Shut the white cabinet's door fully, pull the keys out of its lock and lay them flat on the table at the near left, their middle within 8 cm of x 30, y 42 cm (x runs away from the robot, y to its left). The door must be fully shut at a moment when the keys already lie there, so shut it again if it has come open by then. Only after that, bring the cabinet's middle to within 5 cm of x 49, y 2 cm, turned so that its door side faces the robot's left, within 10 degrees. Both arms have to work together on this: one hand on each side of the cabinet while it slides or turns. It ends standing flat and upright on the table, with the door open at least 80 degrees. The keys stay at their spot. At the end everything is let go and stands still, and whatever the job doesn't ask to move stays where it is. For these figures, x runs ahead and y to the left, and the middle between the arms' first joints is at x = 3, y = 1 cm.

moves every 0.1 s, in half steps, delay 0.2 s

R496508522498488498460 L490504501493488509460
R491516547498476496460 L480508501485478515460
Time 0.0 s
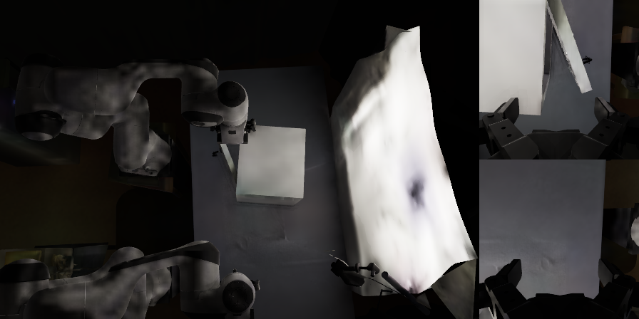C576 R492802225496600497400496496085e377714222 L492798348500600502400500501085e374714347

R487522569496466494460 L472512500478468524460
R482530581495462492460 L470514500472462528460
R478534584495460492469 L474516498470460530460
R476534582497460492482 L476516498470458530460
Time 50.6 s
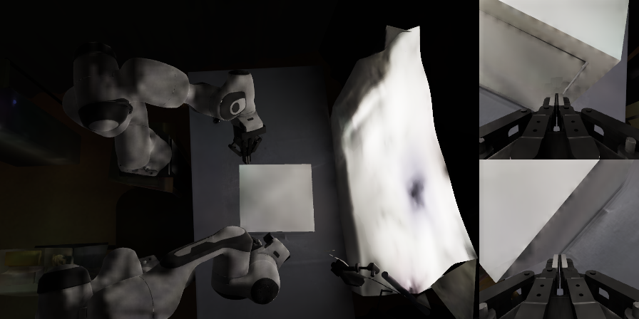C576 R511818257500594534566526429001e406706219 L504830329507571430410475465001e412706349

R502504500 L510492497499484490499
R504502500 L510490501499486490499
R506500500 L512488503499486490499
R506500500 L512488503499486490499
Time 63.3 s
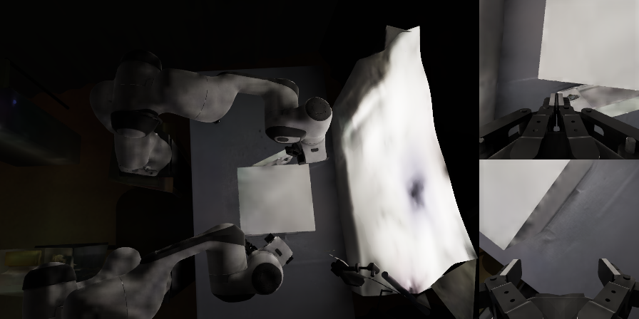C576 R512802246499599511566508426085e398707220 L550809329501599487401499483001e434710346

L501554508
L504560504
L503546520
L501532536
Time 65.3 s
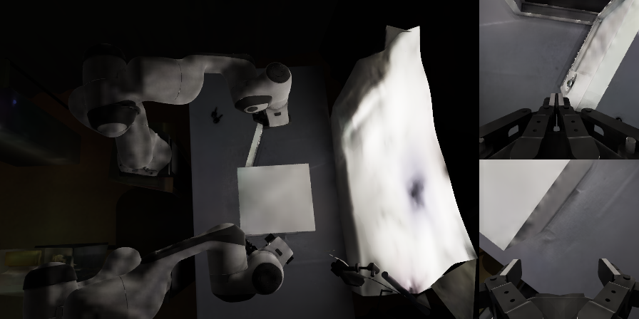C576 R512802246499599511566508426085e398707220 L522819362499599488402497482001e416706348

L437494518496498494499
L441494514496498494499
L445494510496498494499
L448494506496500494499
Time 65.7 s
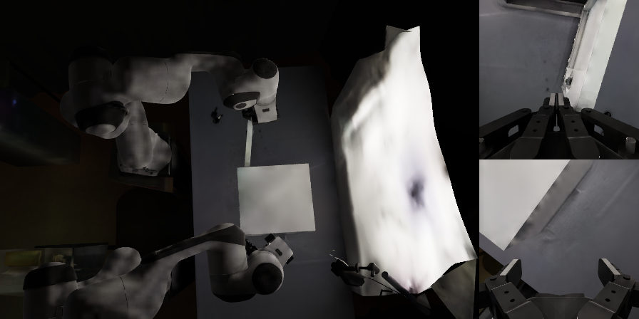C576 R512802246499599511566508426085e398707220 L514819365499599488402497482001e409706347

L450494503496500494499
L466492500496500494499
L482492499496498494499
L502456500498498496540
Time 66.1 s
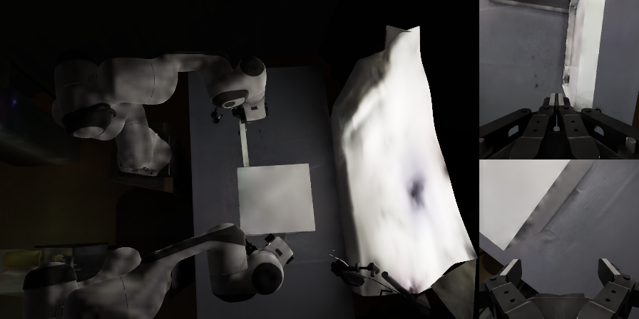C576 R512802246499599511567508426085e398707220 L505819367500599488402498482001e401707345

L516422499496498496540
L532392502496498496540
L544374503498498496540
L538404505498498498540
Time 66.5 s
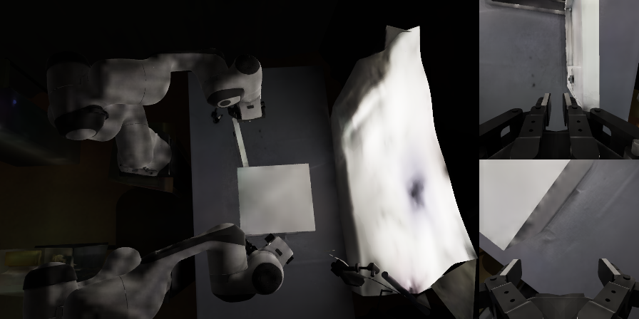C576 R512802246499599511567508426085e398707220 L504815366501599487401499483021e397707344

L528442504498496500540
L516478505498494500533
L510496503498494502521
L508500503498494502509
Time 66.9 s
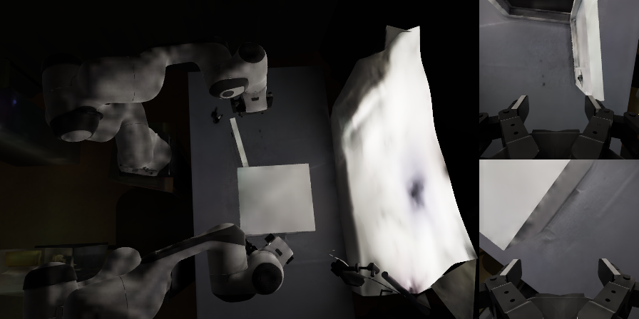C576 R512802246499599511567508426085e398707220 L508801366503599487401501484070e394707343

L508500503498494502500
L510500503
L510500503
L510500501
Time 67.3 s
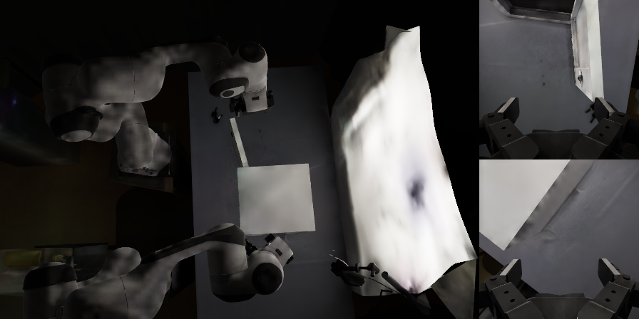C576 R512802246499599511567508426085e398707220 L508801366503599487401500483085e395707344

L510500499
L508500499
L506502498
hold
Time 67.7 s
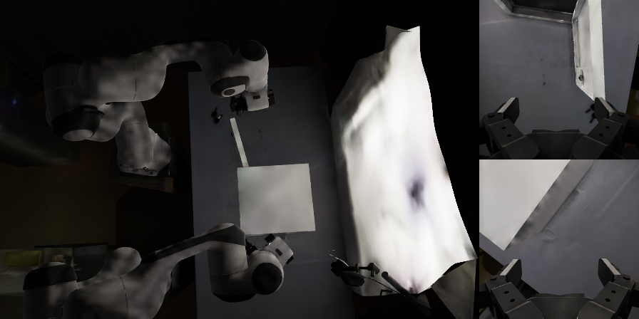C576 R512802246499599511567508426085e398707220 L509801367502599486402500482085e395707344

hold
L498498496
L498498498
hold
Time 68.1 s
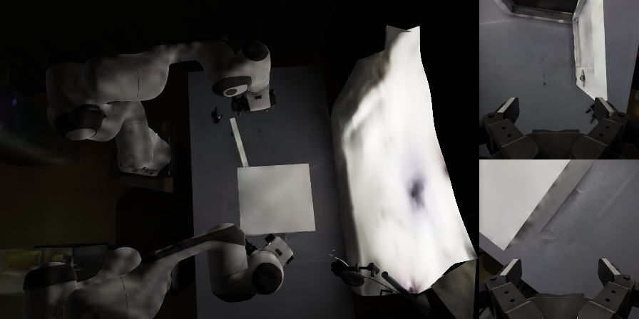C576 R512802246499599511567508426085e398707220 L510801367502599486402499482085e397707344

hold
hold
hold
hold
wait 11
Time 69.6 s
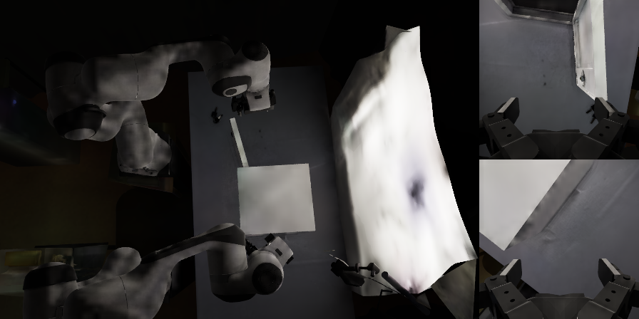C576 R512802246499599511567509426085e398707220 L510801367502599486402500482085e396707344

done
